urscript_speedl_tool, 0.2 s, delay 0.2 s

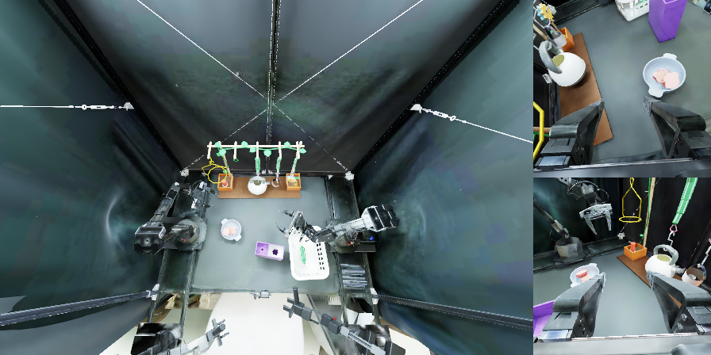R 80 1014 271, -86 11 50, 51 -2 86, 60. L -278 1064 375, 81 57 -14, -30 19 -93, 57. Camera 1254, 2 90 44, 100 -2 0

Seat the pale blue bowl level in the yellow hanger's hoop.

speedl(in_tool([0.000, 0.000, 0.000, 0.00, 0.00, 0.00]), a=5) # right
rq_move(0) # right
speedl(in_tool([-0.051, 0.047, 0.087, -0.53, 0.01, 0.11]), a=5) # left
rq_move(9) # left
